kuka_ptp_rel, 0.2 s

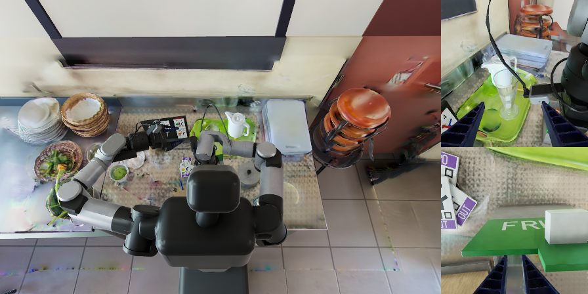R joints -90 -29 72 -89 -82 86 -20, 348 9 87, 7 2 -100, 19 -98 0, 20. L joints -38 86 -35 -103 -20 -38 -7, 443 139 294, 38 -89 -25, -92 -39 0, 72. Camera -162 -31 1309, 47 -2 -88, -1 -100 2

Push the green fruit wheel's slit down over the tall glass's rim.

R: PTP_REL {A1 0.95, A2 0.56, A3 0.84, A4 0.72, A5 0.98, A6 -1.04, A7 -0.29}
R: GRIP(19.7)
L: GRIP(72.4)
